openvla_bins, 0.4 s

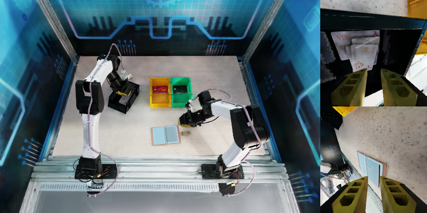R 112 94 979, -76 40 52, 65 33 69, 21. L -198 -71 1059, 34 61 72, 85 14 -51, 25. Camera 942, 1 -50 -87

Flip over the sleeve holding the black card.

128 128 128 128 128 128 58 126 111 83 145 135 125 71
